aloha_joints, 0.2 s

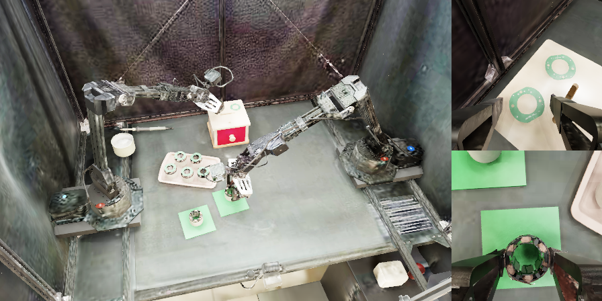R joints 4 30 0 -1 38 0, -37 64 37, -2 35 -94, 100 8 0, 46. L joints 38 12 20 -1 11 2, 322 48 131, 43 -57 -70, -80 -60 0, 52. Camera -703 218 1040, 65 -13 -75, -20 -98 0
[0.669, 0.217, 0.357, -0.019, 0.191, 0.027, 0.98, 0.069, 0.522, 0.008, -0.014, 0.657, 0.002, 0.86]

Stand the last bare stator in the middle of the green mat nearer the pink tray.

[0.671, 0.219, 0.350, -0.023, 0.195, 0.036, 1.00, 0.078, 0.519, 0.003, -0.018, 0.642, 0.007, 0.61]
